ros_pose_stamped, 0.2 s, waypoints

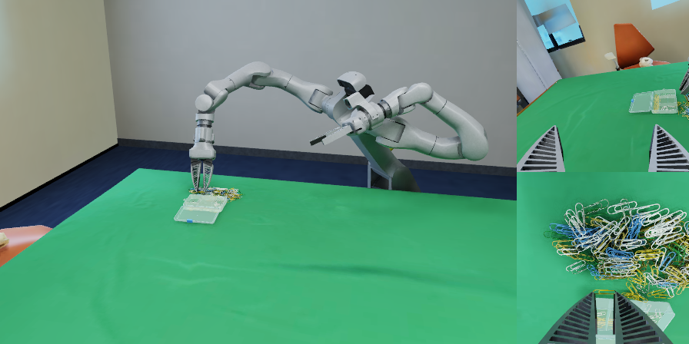R 623 -49 42, 20 43 -88, -90 43 0, 23. L 289 282 289, 93 -1 -36, -13 -94 -31, 119. Camera 1015 1689 754, -32 -88 -34, -94 34 0
right_pose: {position: {x: 0.6232, y: -0.0490, z: 0.0416}, orientation: {x: -0.518, y: 0.820, z: 0.132, w: 0.205}}
right_gripper: {position: 0.0227}
left_pose: {position: {x: 0.2893, y: 0.2824, z: 0.2886}, orientation: {x: -0.812, y: 0.143, z: -0.558, w: 0.092}}
left_gripper: {position: 0.1190}

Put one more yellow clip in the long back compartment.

right_pose: {position: {x: 0.6241, y: -0.0467, z: 0.0459}, orientation: {x: -0.520, y: 0.819, z: 0.131, w: 0.206}}
right_gripper: {position: 0.0000}
